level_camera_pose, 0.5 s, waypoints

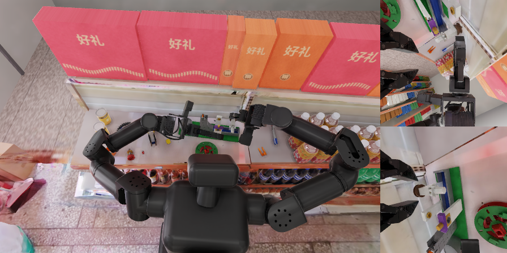R 250 949 640, -15 83 54, -95 -27 15, 46. L 150 922 514, 95 32 -7, 23 -81 -54, 37. Camera 1088, 1 85 53, 100 -1 0
R562737410485583554405473515046 L538730379595532493523419446037

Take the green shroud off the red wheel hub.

L529726379593536490524423441038
